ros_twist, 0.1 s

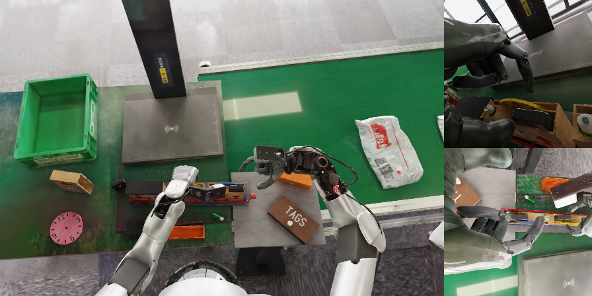R 429 -139 329, -69 58 -43, 71 64 -28, 72, tips 23 101 125, 22 184 122, 2 108 56, -15 114 66, -36 110 60. L 466 65 166, -2 -1 -100, -98 22 2, 33, tips 21 -112 123, 23 -155 127, 2 -109 60, -15 -115 69, -37 -114 64. Camera 73 -34 1300, 43 -1 -90, -3 -100 -1

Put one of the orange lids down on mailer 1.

right_twist: {linear: {x: 0.000, y: 0.000, z: 0.000}, angular: {x: 0.00, y: 0.00, z: 0.00}}
right_gripper: {position: 0.076}
right_thumb: {thumb_x: 0.000, thumb_y: 0.000, thumb_z: 0.000}
right_index: {index_x: 0.000, index_y: 0.000, index_z: 0.000}
right_middle: {middle_x: 0.000, middle_y: 0.000, middle_z: 0.000}
right_ring: {ring_x: 0.000, ring_y: 0.000, ring_z: 0.000}
right_little: {little_x: 0.000, little_y: 0.000, little_z: 0.000}
left_twist: {linear: {x: -0.003, y: 0.005, z: 0.022}, angular: {x: -0.06, y: 0.00, z: 0.01}}
left_gripper: {position: 0.037}
left_thumb: {thumb_x: 0.000, thumb_y: 0.000, thumb_z: 0.000}
left_index: {index_x: 0.000, index_y: 0.000, index_z: 0.000}
left_middle: {middle_x: 0.000, middle_y: 0.000, middle_z: 0.000}
left_ring: {ring_x: 0.000, ring_y: 0.000, ring_z: 0.000}
left_little: {little_x: 0.000, little_y: 0.000, little_z: 0.000}
